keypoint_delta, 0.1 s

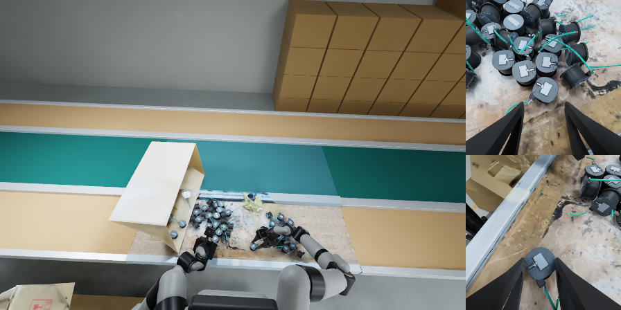R 142 1132 422, -74 61 -27, -35 -1 94, 35. L -80 1113 427, 30 71 64, 90 0 -43, 46. Camera 1165, 2 74 68, 100 -2 0

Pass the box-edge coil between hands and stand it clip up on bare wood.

R500500500488500532512501468 L500500500504500497496501501
